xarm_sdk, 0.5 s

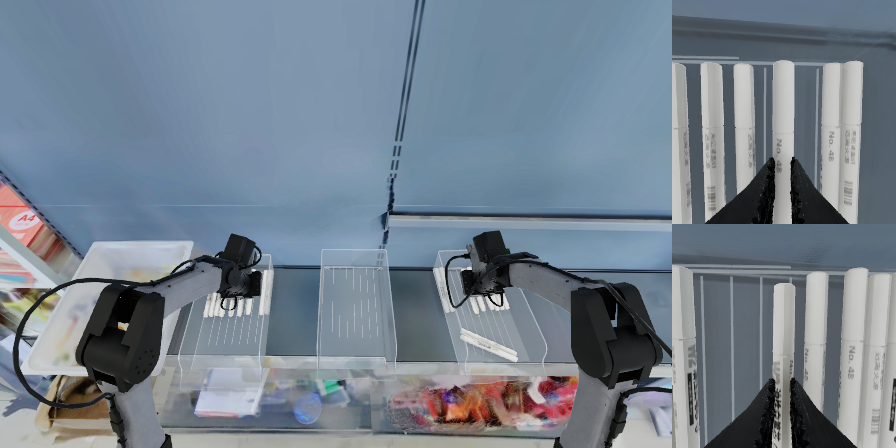R 439 -328 23, 34 1 -94, 5 -100 1, 12. L 424 290 30, 36 -4 -93, 5 -100 6, 12. Camera -67 38 890, 65 1 -76, 1 -100 -1
right.set_servo_cartesian([439.3, -328.3, 23.3, 179.6, -19.6, 2.9])
right.set_gripper_position(109)
left.set_servo_cartesian([424.2, 290.4, 29.9, 176.6, -20.8, 3.9])
left.set_gripper_position(108)

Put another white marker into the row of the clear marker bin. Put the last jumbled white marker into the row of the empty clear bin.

right.set_servo_cartesian([443.5, -327.6, 23.4, 180.2, -20.0, 2.7])
right.set_gripper_position(244)
left.set_servo_cartesian([422.2, 293.4, 20.6, 177.4, -19.4, 3.5])
left.set_gripper_position(244)
